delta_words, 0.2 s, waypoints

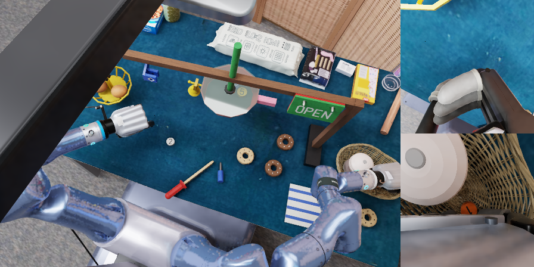R 583 1046 219, 6 99 8, 94 -8 32, 31, tips -23 81 133, -28 130 133, -29 83 76, -47 87 73, -63 88 64. L -203 980 384, 6 100 4, 95 -7 29, 41, tips 33 79 135, 38 138 133, 36 85 76, 53 87 71, 70 91 66. Camera 1083, 0 94 35, 100 0 0

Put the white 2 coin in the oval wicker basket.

R left 1 up 40 tipright 1 open 8t500502499i500499500 L left 4 up 2 away 2 open 7t500501500i500499500
